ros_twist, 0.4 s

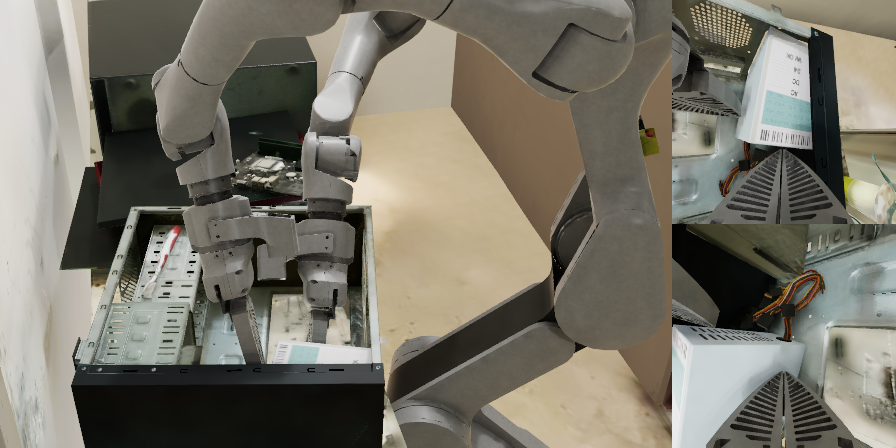R 174 231 60, -4 67 -74, 22 -72 -66, 0. L 236 293 136, -29 39 -87, -16 88 45, 0. Base. Camera -7 1151 978, 13 -82 -56, -99 -16 0

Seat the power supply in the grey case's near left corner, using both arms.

right_twist: {linear: {x: -0.006, y: 0.024, z: -0.002}, angular: {x: -0.01, y: 0.00, z: 0.00}}
right_gripper: {position: 0.000}
left_twist: {linear: {x: -0.013, y: 0.005, z: 0.000}, angular: {x: 0.00, y: 0.02, z: 0.00}}
left_gripper: {position: 0.000}
cmd_vel: {linear: {x: 0.000, y: 0.000}, angular: {z: -0.002}}
